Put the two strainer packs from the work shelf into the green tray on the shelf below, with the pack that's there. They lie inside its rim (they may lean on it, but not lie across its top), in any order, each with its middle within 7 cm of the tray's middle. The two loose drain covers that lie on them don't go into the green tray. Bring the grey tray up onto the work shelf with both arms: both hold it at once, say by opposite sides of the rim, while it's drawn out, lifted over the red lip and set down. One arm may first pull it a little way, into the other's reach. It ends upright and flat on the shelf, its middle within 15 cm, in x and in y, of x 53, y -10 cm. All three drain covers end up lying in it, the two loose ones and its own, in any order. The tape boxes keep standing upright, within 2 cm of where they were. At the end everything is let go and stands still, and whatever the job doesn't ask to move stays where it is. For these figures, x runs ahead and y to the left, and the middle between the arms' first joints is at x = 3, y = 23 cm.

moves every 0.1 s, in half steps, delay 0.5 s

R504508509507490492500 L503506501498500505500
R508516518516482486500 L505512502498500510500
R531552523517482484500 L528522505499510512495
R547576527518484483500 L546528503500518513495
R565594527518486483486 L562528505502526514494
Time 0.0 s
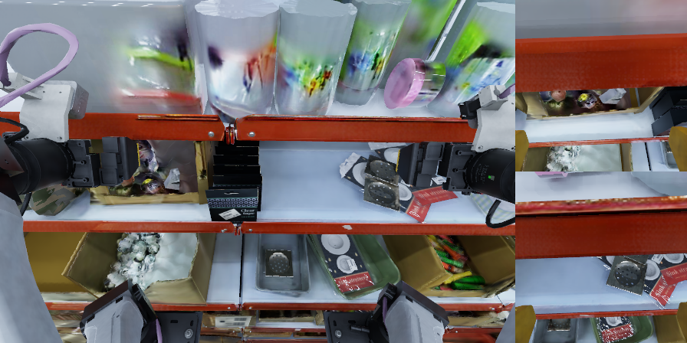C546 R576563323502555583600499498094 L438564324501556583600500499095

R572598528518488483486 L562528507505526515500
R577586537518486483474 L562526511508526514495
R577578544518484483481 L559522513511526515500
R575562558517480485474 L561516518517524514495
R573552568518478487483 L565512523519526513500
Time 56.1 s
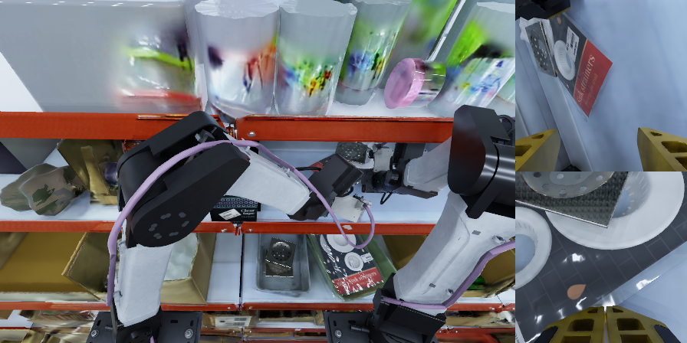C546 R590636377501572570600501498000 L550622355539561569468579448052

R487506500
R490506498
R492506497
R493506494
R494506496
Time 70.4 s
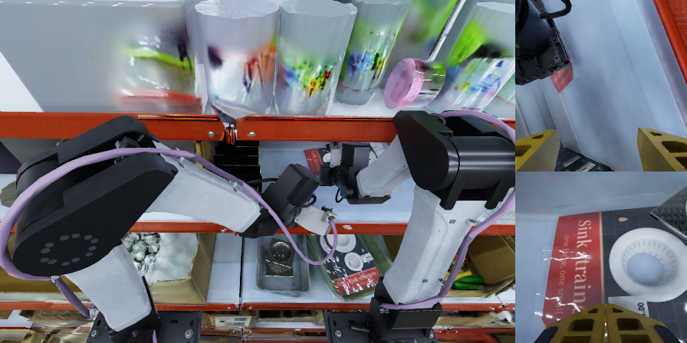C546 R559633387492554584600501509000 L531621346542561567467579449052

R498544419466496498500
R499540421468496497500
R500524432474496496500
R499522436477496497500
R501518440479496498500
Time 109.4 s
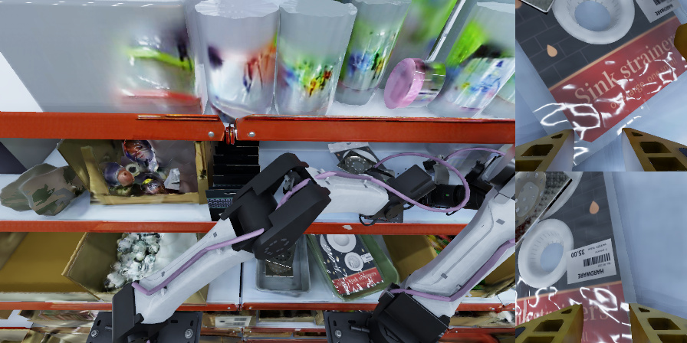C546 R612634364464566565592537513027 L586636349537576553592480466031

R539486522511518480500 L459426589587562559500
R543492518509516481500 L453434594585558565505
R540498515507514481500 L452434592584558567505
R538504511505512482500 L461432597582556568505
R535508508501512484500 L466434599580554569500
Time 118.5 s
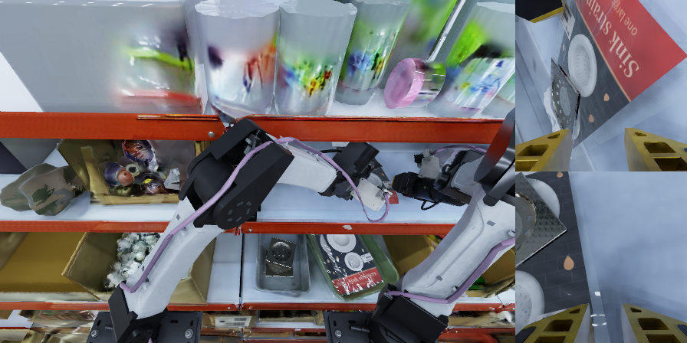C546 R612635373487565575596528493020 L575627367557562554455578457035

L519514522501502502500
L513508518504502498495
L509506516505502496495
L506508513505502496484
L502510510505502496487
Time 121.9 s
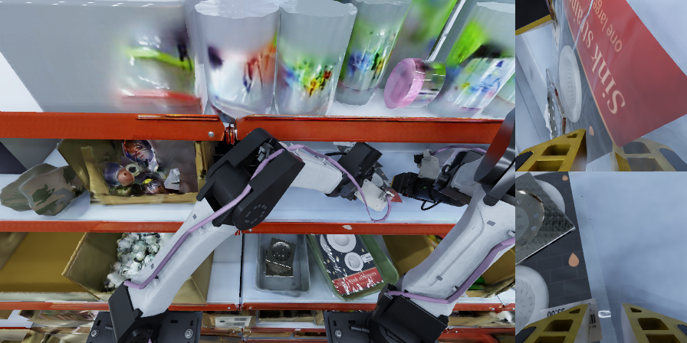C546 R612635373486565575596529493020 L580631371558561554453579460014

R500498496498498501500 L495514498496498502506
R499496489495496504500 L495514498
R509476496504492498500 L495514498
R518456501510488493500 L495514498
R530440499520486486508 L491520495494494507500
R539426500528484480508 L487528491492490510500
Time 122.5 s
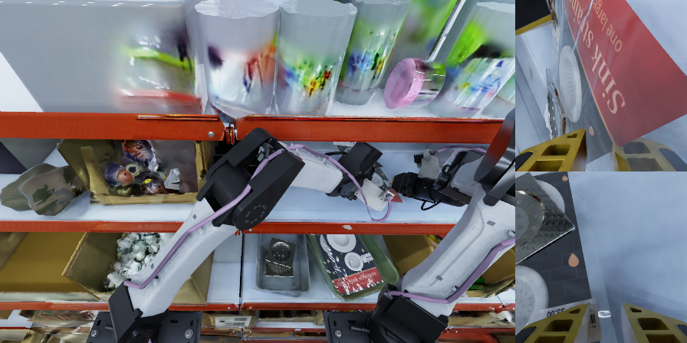C546 R612635373486565575596529493020 L580631371558562554453579460014

R538422502530486480507 L489528485491482513500
R535418508530490480500 L492530477490478516500
R523422516527490483500 L497534464491474519500
R513426523526488486500 L502538455494474520500
R505430526525488488500 L505544449494476520500
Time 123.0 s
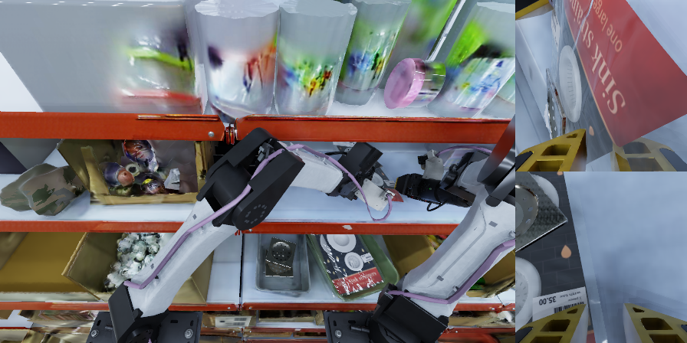C546 R615634371485566573596528494025 L580631371558562553454579458014

R504432527525488488500 L506546447495480518500
R502432528525488488500 L513544446494484516500
R502430528526488490500 L520544442493488514500
R504436527524490491500 L523542445493498514500
R505446524520492491500 L523542450495504513500
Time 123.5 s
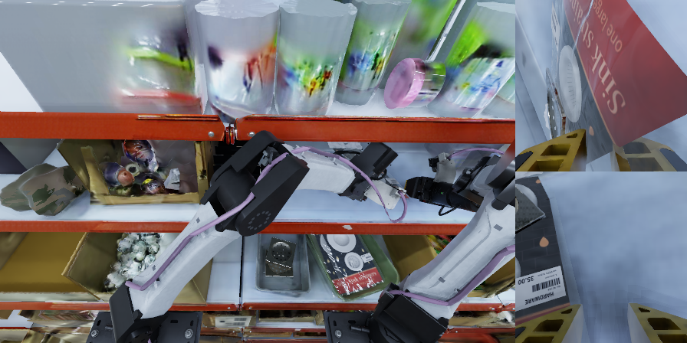C546 R619633367488565575597524495029 L582629368549565558461576448014

R509462520515496493500 L517542455496510515500
R509476516510498493500 L514542458496514515500
R509486509506500495500 L516538462497516512514
R504494505 L516534464496516511509
L524510465504516505510
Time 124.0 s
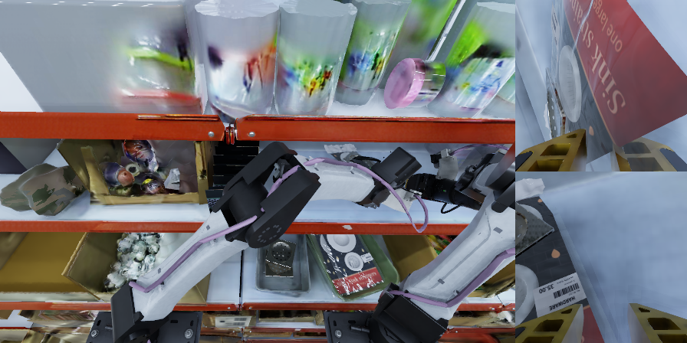C546 R619628369486561578597523500029 L584628364539566564469575442014

L543458478519518489505
L540436473526520486505
L536416464532520483500
R501504497 L529396462537522479500
R501504497 L528376465539522471500
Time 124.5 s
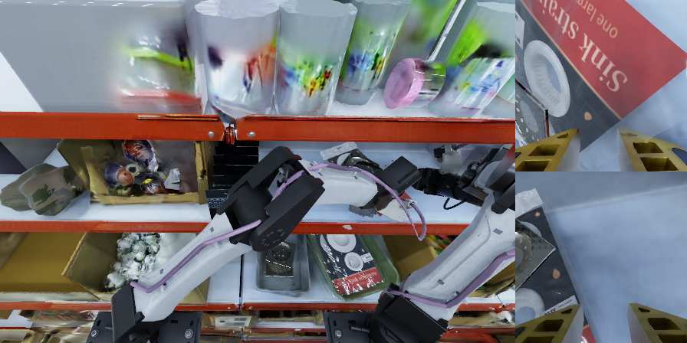C546 R620624371486557581598520503029 L581635360531573561466568435025

R501496513503506497500 L510372478540520468500
R502486528510510493500 L495368489541518466500
R483486539514512492505 L479370492543518465500
R459492545514510492505 L468370497544518467500
R439504544511506495506 L458378499543518469500
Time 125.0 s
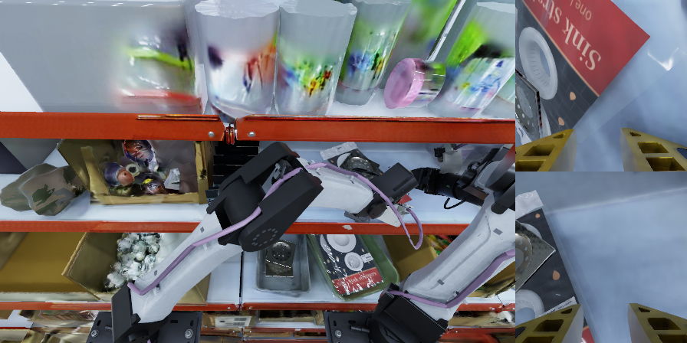C546 R620624371486556582598519503029 L576634356531571563467570437029

R435508541507504497500 L454382501542518472500
R445512529504502498500 L467392500537518476500
R454516519502500499500 L482402499535518480500
R476514509 L521402502533520481500
R489514501 L544404504533522481500
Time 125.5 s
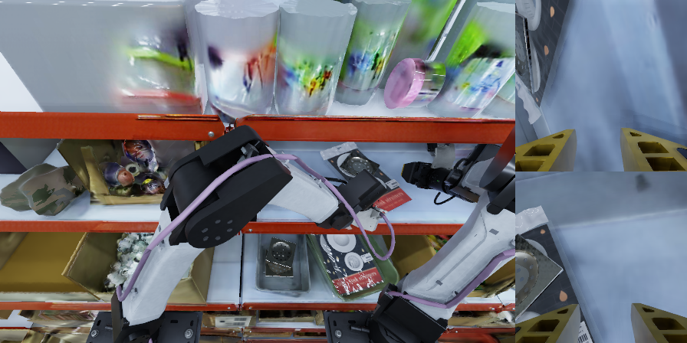C546 R615622377490551585599515502034 L556631352531566568472575440029

R499514498498506501500 L558406506531522481500
R500514496496506502500 L561406507531522481500
R500516496496504502500 L561406507531522481500
R498516496496504502500 L561406507531522481500
R498514496 L559408508530520480500
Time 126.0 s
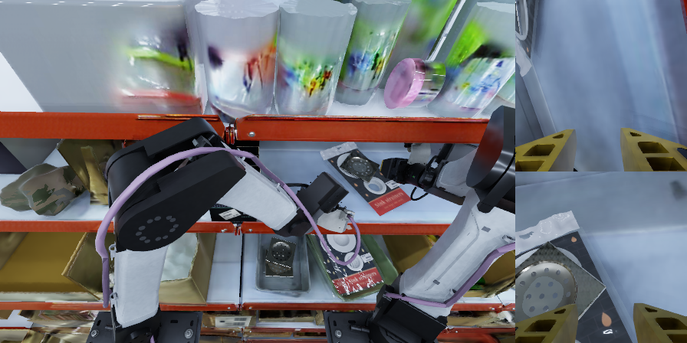C546 R604622382487549586599514506037 L539629350530564571475577442029

R498512496 L555410510529516478500
R497510499 L548418518527512477500
R500508500 L537432523523506478500
R498506501 L531448523519502480500
R499506498 L523460520514500483500
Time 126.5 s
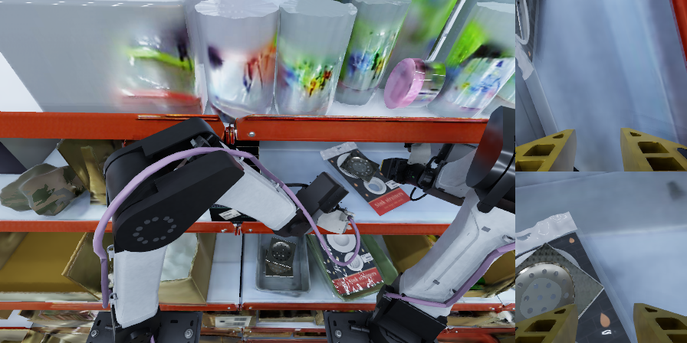C546 R605623382489549587599514505037 L540629349532563570471577443029

R499508498 L519466518512498483500
R500506500 L513474514509498487500
R499506498 L509480511507498490500
R499506498 L504488509504496494500
L500496504
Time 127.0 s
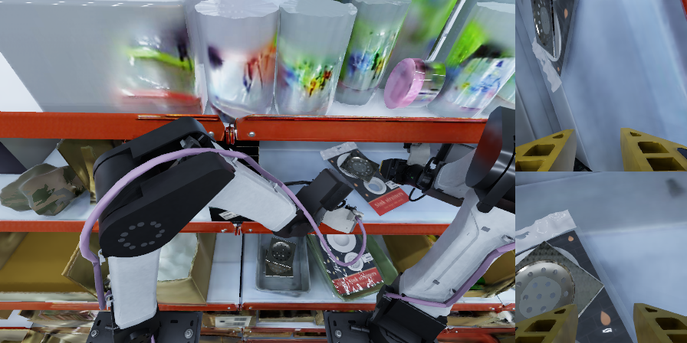C546 R605623382490549587599514504037 L545622349540557572470582451029

hold
hold
hold
hold
R505498511500506500505
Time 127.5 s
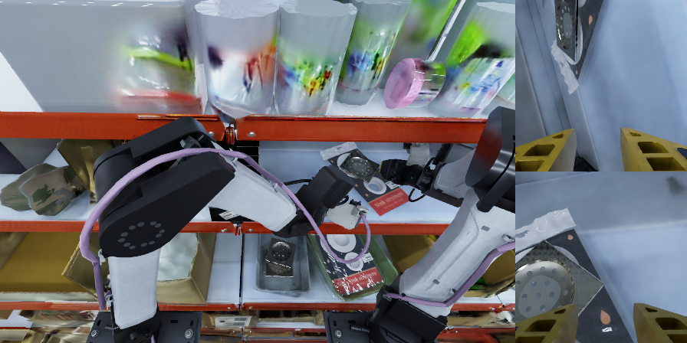C546 R605624382490549586599514504037 L547618351543551574475586455029

R507494521503512501505
R503496536504514500510
R498494547506514499507
R492496550506510499508
R492492550508506498505
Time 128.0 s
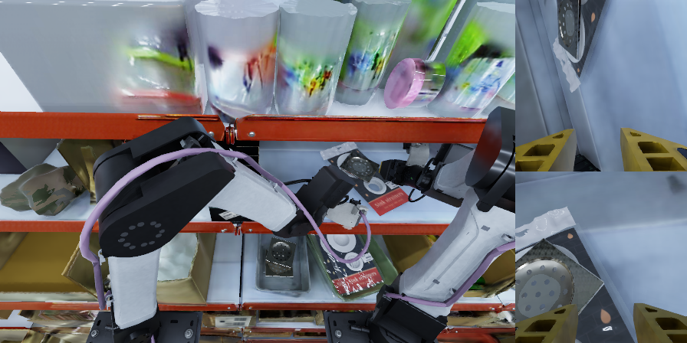C546 R605624381490550586599515503038 L547618351543550575476586456029

R499492540508506498500
R503496531507504497500
R504498522505504497500
R505498520
R504490518505504497500
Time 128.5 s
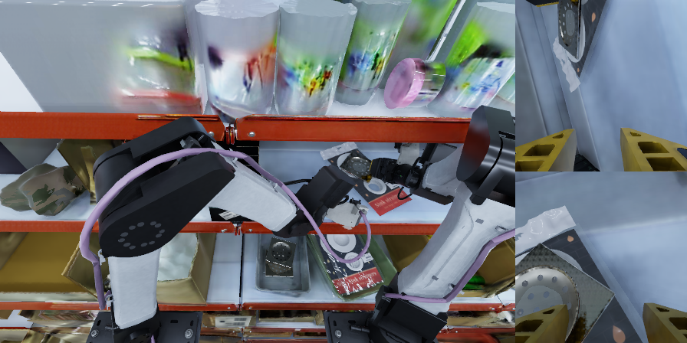C546 R601628386492551586599516499050 L547618351542550575477586455029

R500490515503506497500
R492490512
R478492510499504498500
R464494508497500499500
R452496505
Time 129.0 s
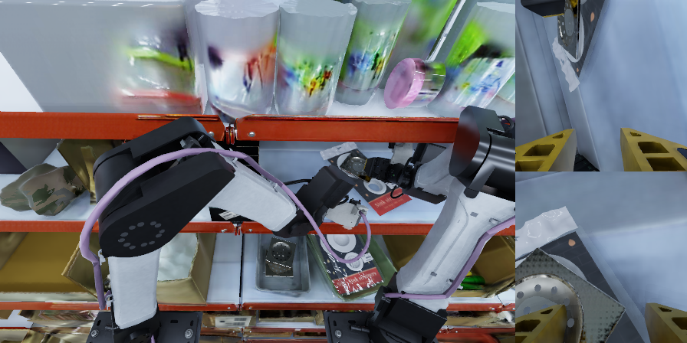C546 R600630389493549587599517499052 L547618351542551575476586455029

R500500500500500500500 L500500500
R500500500
R511500499
R504500500
R504500500
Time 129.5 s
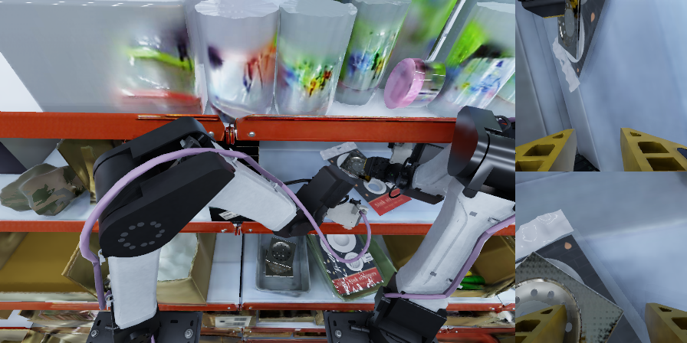C546 R600630390496549587599516495052 L547618351542551575476586455029

R503504497496498495500
R502508490494496492500
R492510477492496493500
R484510465488498492500
R475510454485498496500
R470510450482500495500
R466508454483498497500
R467506458483498497500
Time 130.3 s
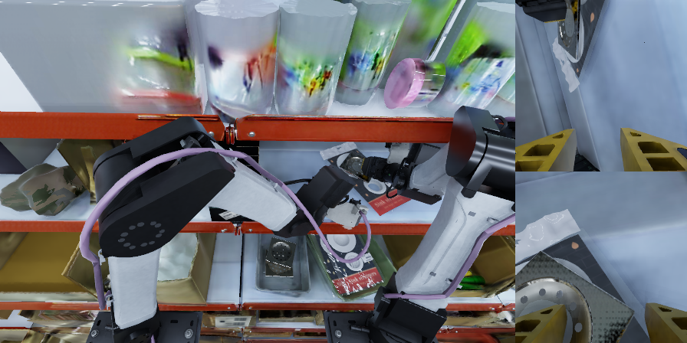C546 R598630390496549587599515497052 L547618351542551575476586455029

R475504465486498498500
R480502472488498499500
R487502475488500499500
R490502478487500500500
R492492484490500498500
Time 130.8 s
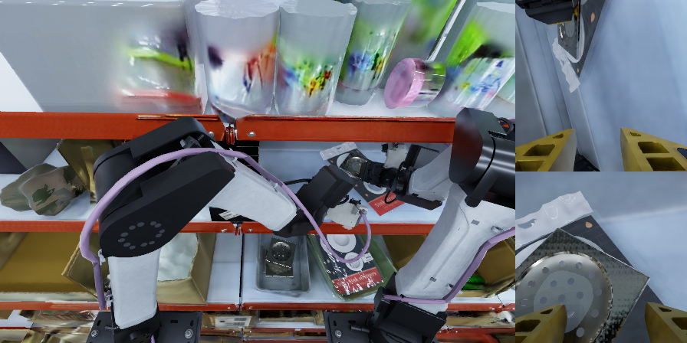C546 R594630384496552585599513497052 L547618351542551575476586455029

R497480488493500499500
R499472494497500497500
R500464500502500495500
R503464505504500494500
R503470505504500494500
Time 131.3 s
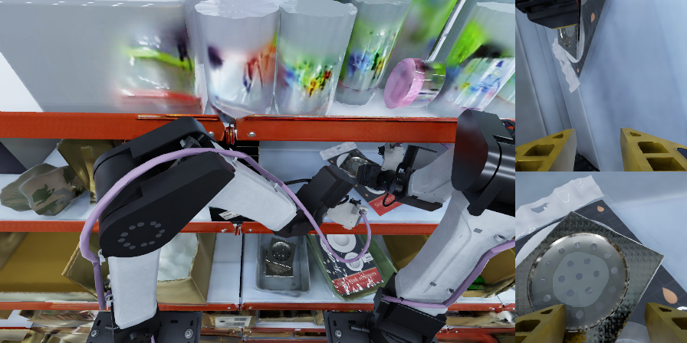C546 R591630380495556583599513497052 L547618351542551575476586455029

R503474505502500495500
R505474506504500494500
R503474507504498494500
R503472507505498496500
R504474509505498496500
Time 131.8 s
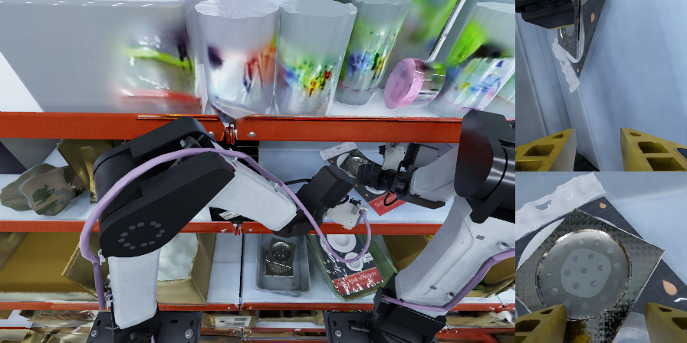C546 R590629379495558581599514497052 L547618351542551575476586455029

R503480507
R502492504
hold
hold
hold
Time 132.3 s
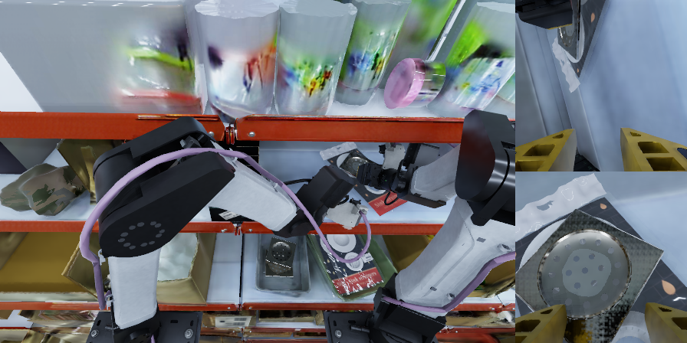C546 R590628379495558581599513497052 L547618351542551575476586455029

hold
hold
R495496489503490501500
R488490479503480501500
R506486464503474503500 L511502510487482475500
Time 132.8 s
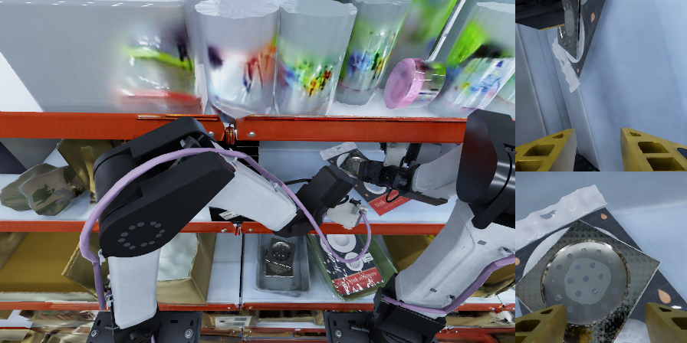C546 R591626379495557582599512497052 L547618351542551575476586455029

R526486451503472503500 L523504520471464452500
R555494446503474505500 L546504543460448428510
R567498449501474506500 L559512557453440416510
R579490462505478506500 L567518570450436411519
R583494466505482506500 L566524577447434408514
R571506472502488508500 L567530579448440410520
R558512478500494509500 L566534577447444414513
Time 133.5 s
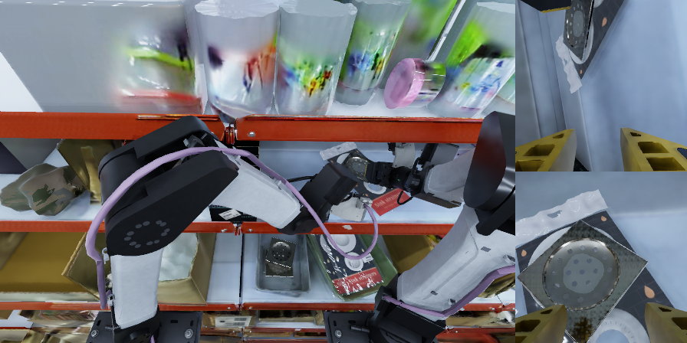C546 R595623375489555583599511506052 L550616353543550575491585449031

R525516487500494509500 L563544575449452422518
R500518491498494510500 L559550572448460429511
R486522493498492510500 L551554567448468436515
R487522495496494511500 L542558562449474442510
R489520494498496510500 L532552560455480450509
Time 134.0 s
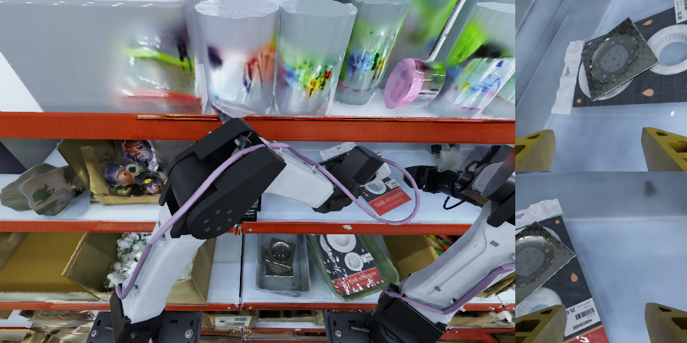C546 R617617369488551585599508509052 L567617367542547578554556437061

R489520496498496510500 L526546556461484458500
R492516497498496510500 L515536548471488469500
R492512497499498507500 L509528540481492478500
R497504497 L501528522486494489500
L500530509491498495500
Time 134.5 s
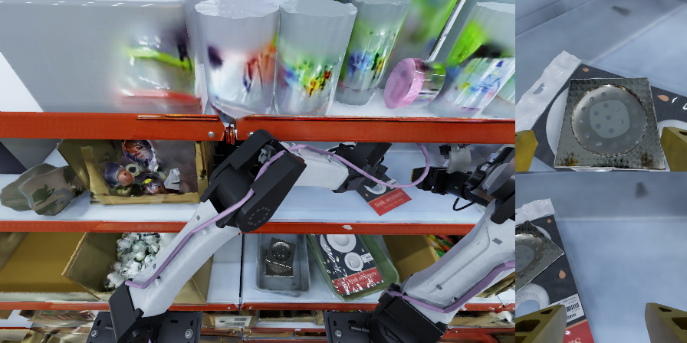C546 R620617368487551585599507511052 L580621383546547575582508444085

L498532501492498502500
L496532502495500503500
L496532502
L496530502
L496528502
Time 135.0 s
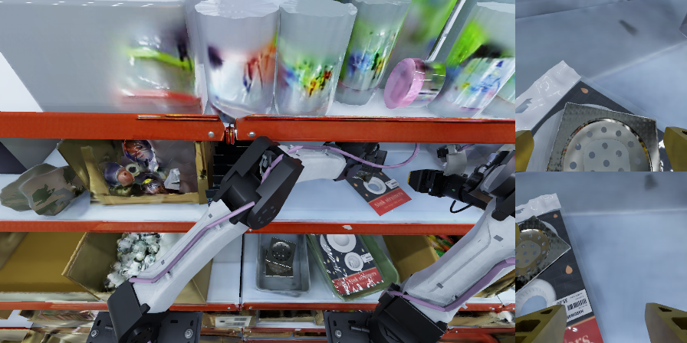C546 R618619368483551584598512513052 L584621391550547573586486450087

L496520502
L496508502
L497498503
L497496503
L498496501
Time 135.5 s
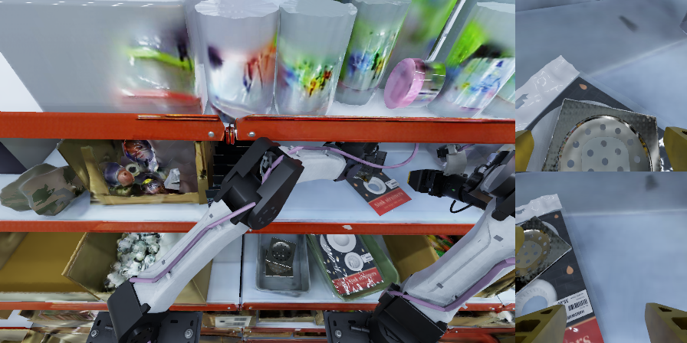C546 R618619368483551584598512513052 L584624391550548572585485450087

hold
L501496497
L501496497
hold
hold
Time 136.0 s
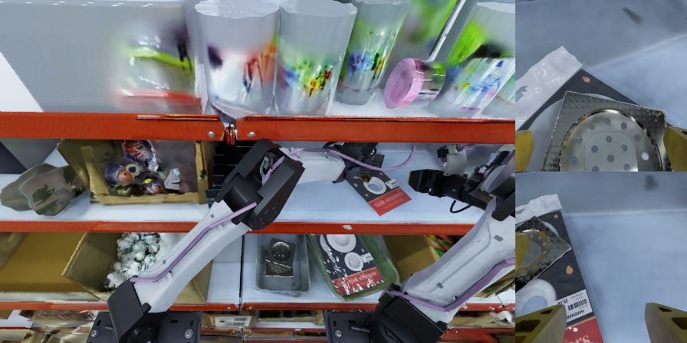C546 R618619368483551584598512513052 L583626392550550571586485451087

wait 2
L502512495496506506500
L502526490491510515500
L507526497491512515500
L512524508495514513500
L508526512498510510500
L501532511498506510500
L499532503496504511500
L506524495497504508500
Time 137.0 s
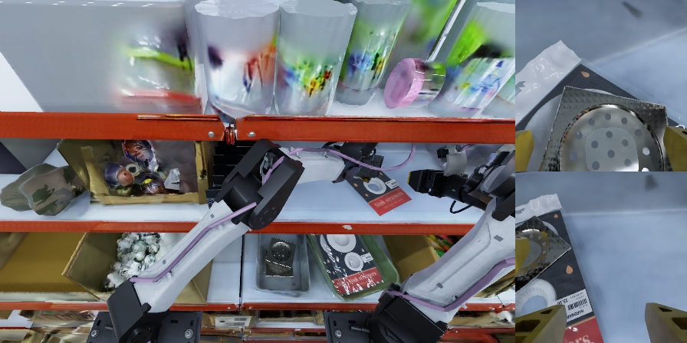C546 R618619368483551584598512513052 L583627391550552569585486449087

L517516484498506505500
L526514475500508504500
L531512471500510504500
L539512465500510504500
L538514463500510504500
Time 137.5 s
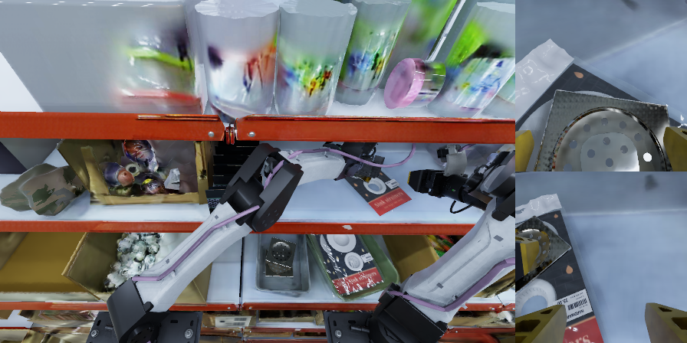C546 R618619368483551584598512513052 L585629392551554567583487446087

L535514466500510504500
L520498482503500497500
L511482499508490488500
L500474500509484485500
L491468495510482484500
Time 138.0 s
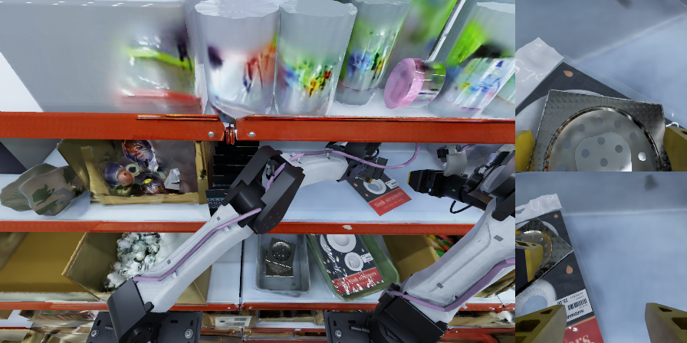C546 R618619368483551584598512513052 L588629390552554566582488445087

L492462484508486490500
L491466476504490494500
L496468482503492497500
L500466487503494497500
L503466492
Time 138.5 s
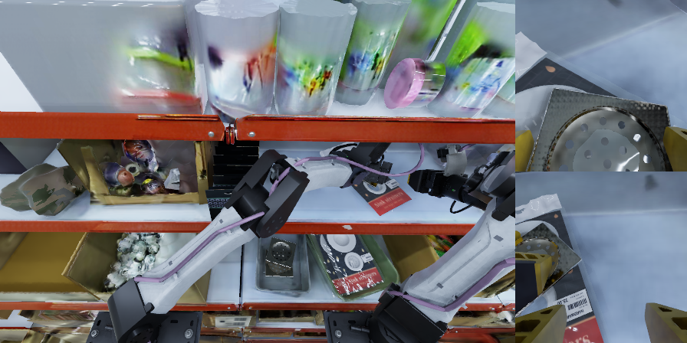C546 R618619368483551584598512513052 L590630388553551568583486446087

L503466492
L503466492
L503466492
L504466494
L503470497
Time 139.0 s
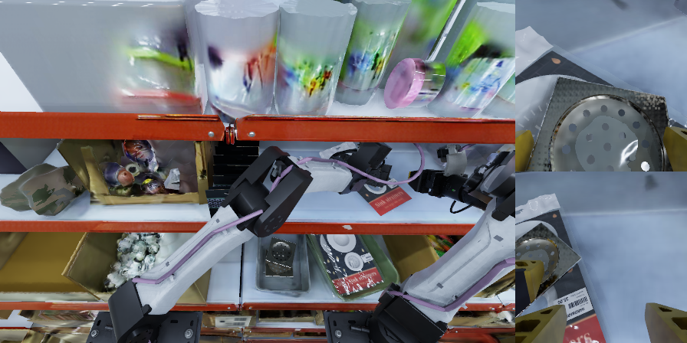C546 R618619368483551584598512513052 L588630386551550571585486449087

L502478499
L499490503
hold
L498508501
L499506503
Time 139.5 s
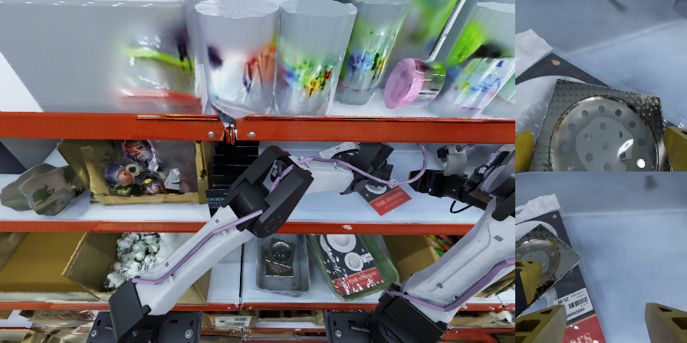C546 R618619368483551584599512513052 L588628385550549571585485450087

L499506503
L501504502
L501504502
L501504502
hold
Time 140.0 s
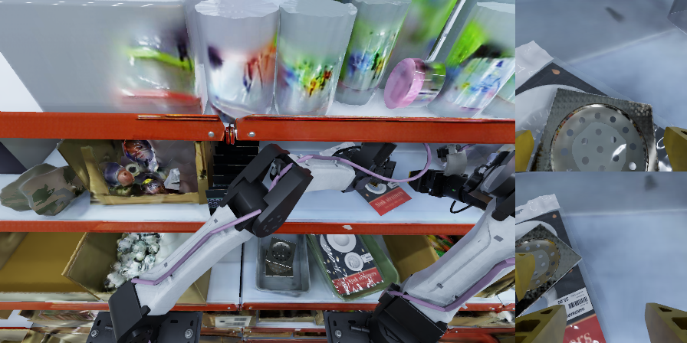C546 R618619368483551584599512513052 L589625384550548572585485450087

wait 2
L492494497515512517500
L483486492527522536500
L459480477539532557494
L442464465548538566494
R503492521507508501507 L427442456556544573485
R507484539513516500507 L426428453561550575488
R488490556517518503521 L420432446565554580482
R465500569517516508517 L416446442568558586488
R447520571513508509522 L408462434568560590481
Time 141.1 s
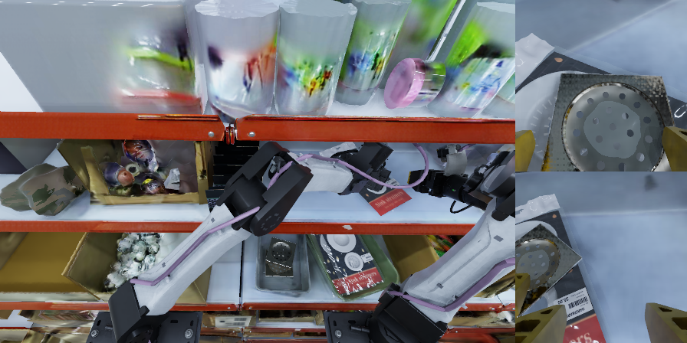C546 R618619368483551584599512513052 L584629382548552571580506441084

R443536568509506511514 L404470430567560593486
R451550562502504510507 L403474428562556586482
R458554557500504509500 L406474429555552576489
R469544552500502504500 L424480440540540554494
R479536549501500502500 L441488452528528538500
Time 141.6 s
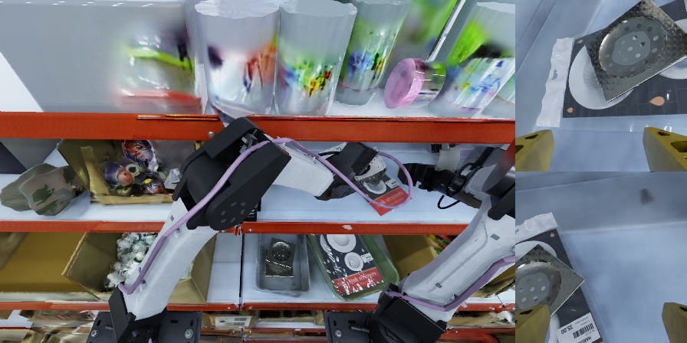C546 R615618374488545588599513506078 L565621371544553573541560431057

R487520543 L470492472518516520500
R490510540 L488496483511510510500
R494506529 L498496492506506504500
R497508521 L499496494
R501510517 L498498492
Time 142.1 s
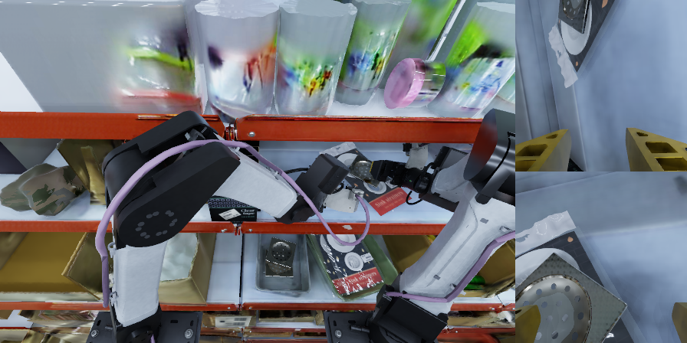C546 R604627384485545588598520507088 L545618357541553574484584448036

R500510515 L498498492
R500510515 L498498492
R500512513 L500496496
R499510512
R498504505
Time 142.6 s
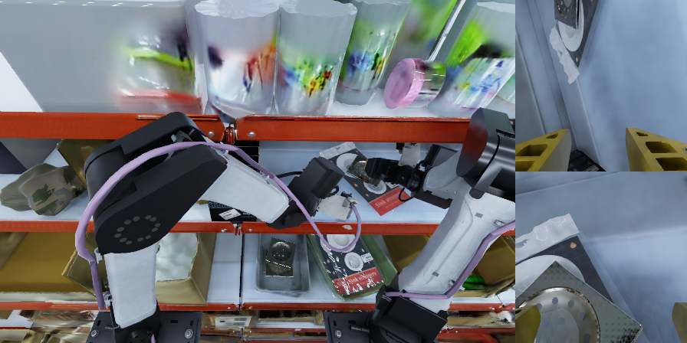C546 R602628387485544589598520506088 L543618355541552575476585454036

R500500504
hold
hold
hold
hold
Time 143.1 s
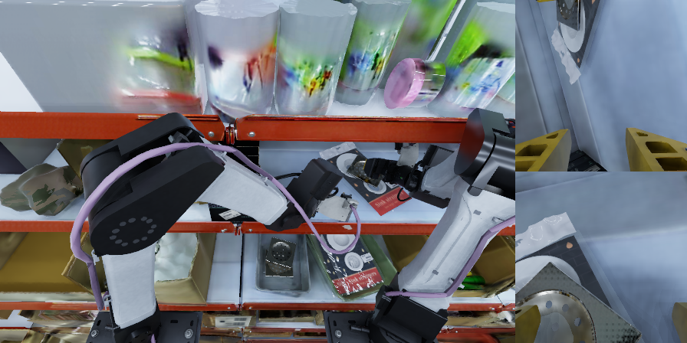C546 R602629389485544589598520506088 L543617354542551575476586455036

hold
R495502498498502501500
R490502498496506500500
R473502495494506501500
R460502490493506499500
R449498486493504499500
R446488487495504498500
R447490485493504499500
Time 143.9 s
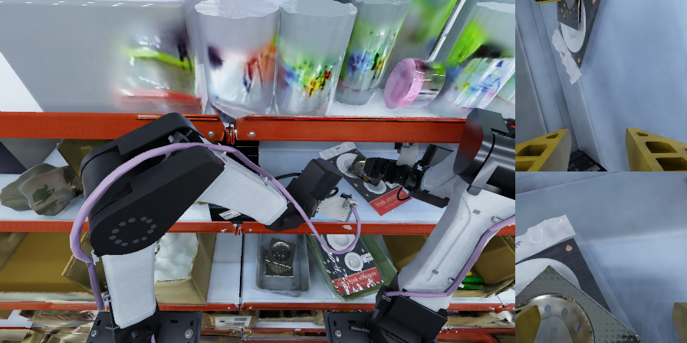C546 R602629389486544589598519506088 L542617354542551575476586455036

R452492482493504499500
R451490480493504499500
R451490480494502501500
R457488482496500500500
R464488484
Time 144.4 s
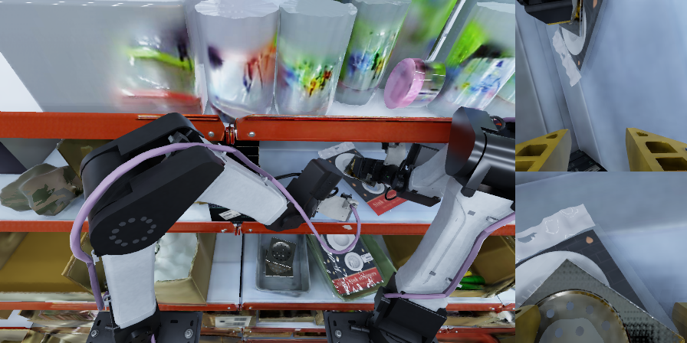C546 R593630389487547587598518505088 L542617354542551575476586455036

R479492483
R491494484
R498496486
R498496486
R498496486
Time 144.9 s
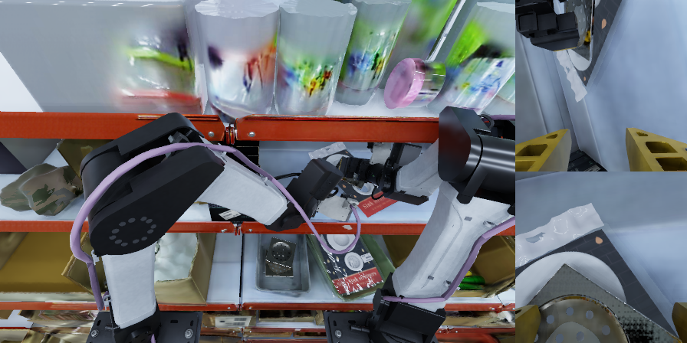C546 R583629388487549586598517505088 L542617354542551575476586455036

R498496486
R499496487
R499496494
hold
hold
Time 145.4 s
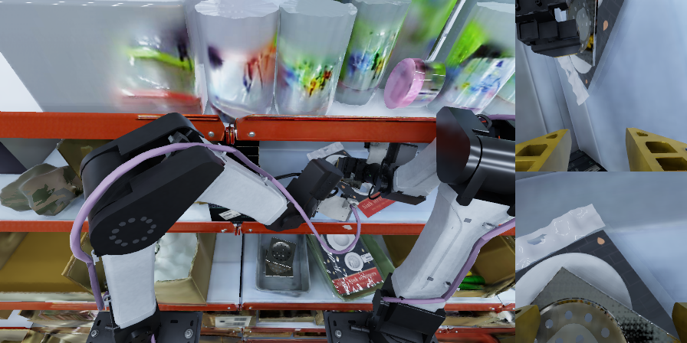C546 R581629388487550586598517505088 L542617354542551575476586455036

hold
hold
hold
R488498499499498498500
R474496496
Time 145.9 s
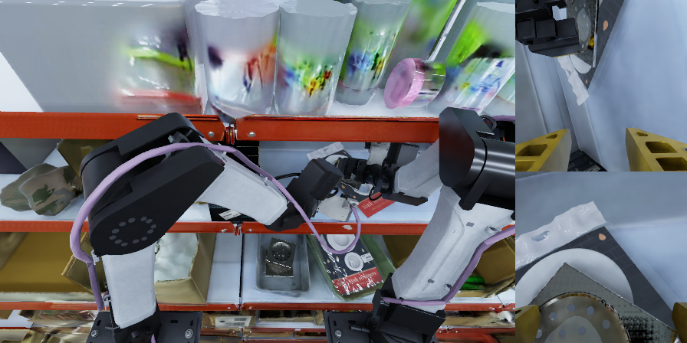C546 R581629386488551585598517504088 L542617354542551575476586455036

R462496493498498496495
R456498491497498497495
R459500492497498497494
R464502493
R478502495
R491504495
R499504498
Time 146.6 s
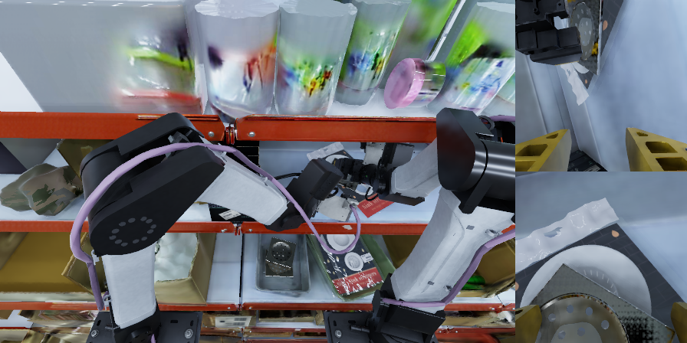C546 R577628385487552585598516506085 L542617354542551575476586455036

R502504499
R500504500
R500504500
R500504500
R500504500
